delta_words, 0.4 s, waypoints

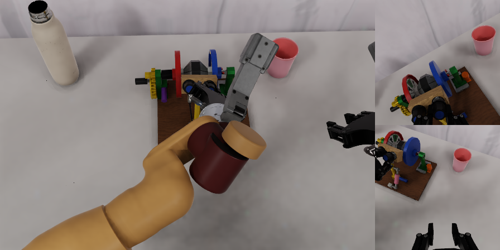R 255 574 345, -30 74 60, 90 0 45, 29. L 43 625 448, -2 58 81, 86 42 -27, 19. Camera 774, 0 86 51, 100 0 0

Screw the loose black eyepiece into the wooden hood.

R right 0 open 1 L right 1 down 1 away 2 tipaway 0 close 19
